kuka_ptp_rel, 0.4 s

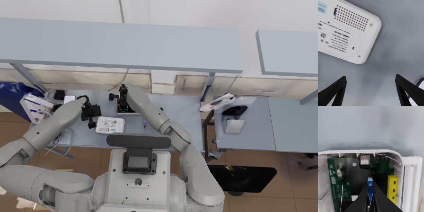R joints -39 2 55 59 42 -40 74, 578 190 31, 0 19 -98, 100 8 1, 8. L joints 25 67 -52 -106 -39 -34 70, 448 364 92, -1 0 -100, -35 93 0, 73. Camera 13 -48 1372, 38 0 -92, 5 -100 2

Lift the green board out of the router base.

R: PTP_REL {A1 -1.03, A2 -2.37, A3 1.36, A4 5.87, A5 0.85, A6 -1.90, A7 4.96}
R: GRIP(0.0)
L: GRIP(73.9)
